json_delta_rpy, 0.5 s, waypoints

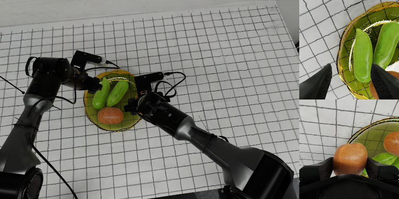R 354 -18 115, 37 3 -93, -11 99 -1, 63. L 441 175 124, 22 -11 -97, -42 -91 0, 58. Camera 145 -3 751, 32 -4 -95, -13 -99 0

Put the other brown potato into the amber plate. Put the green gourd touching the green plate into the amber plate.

{"right": {"position": {"x": 22.9, "y": 47.7, "z": -31.3}, "rotation": {"roll": -0.4, "pitch": 0.4, "yaw": 2.2}, "grip": 0.34}, "left": {"position": {"x": -1.9, "y": 49.2, "z": 13.2}, "rotation": {"roll": -0.1, "pitch": -0.9, "yaw": 6.2}, "grip": 0.59}}
